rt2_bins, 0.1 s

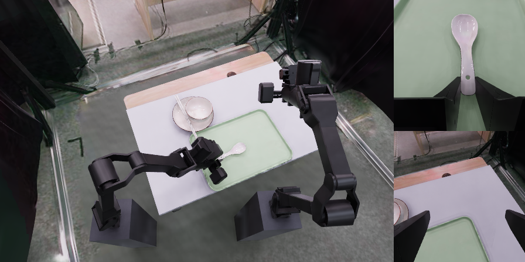R 351 -305 296, 76 2 -65, 1 -100 -1, 86. L 205 -104 43, 33 -67 -66, -90 -44 0, 13. Camera -145 6 939, 47 -3 -88, -6 -100 0

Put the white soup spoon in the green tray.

0 128 128 128 128 128 128 0 128 128 128 127 127 128 255
